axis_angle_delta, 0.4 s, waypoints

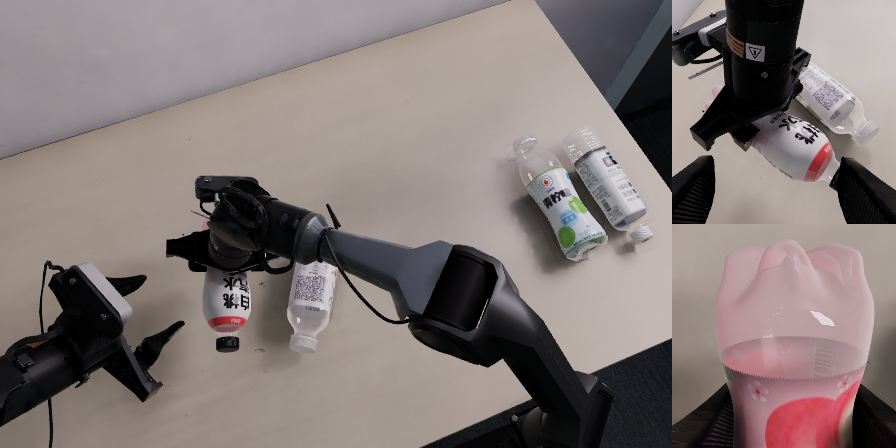R 379 43 105, 22 18 -96, -28 -93 -24, 54. L 286 131 256, 39 -70 -60, -91 -36 -18, 63. Camera 1 18 945, 40 -16 -90, -36 -93 0

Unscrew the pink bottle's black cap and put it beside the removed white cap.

right position: -2.3 -8.8 4.5; rotation: 0.45 0.29 -0.84 38.9; gripper: 1.4
left position: 0.7 -5.5 0.8; rotation: -0.29 -0.22 -0.93 9.7; gripper: 6.4
